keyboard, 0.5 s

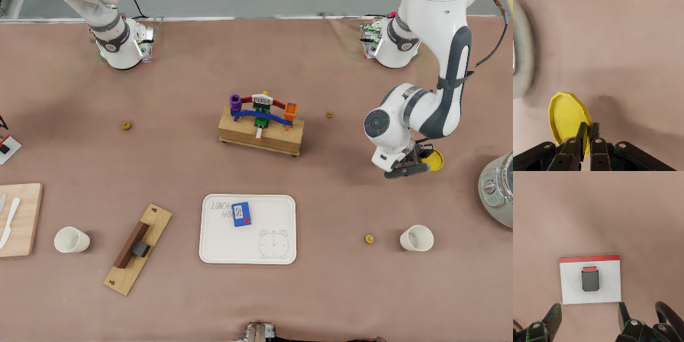R -910 972 447, 0 100 1, 59 0 81, 60. L 511 995 387, 65 76 1, -76 65 -1, 5. Camera 1050, -2 94 33, 100 2 0

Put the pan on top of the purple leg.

L> a74 r85 w20 e7 x5
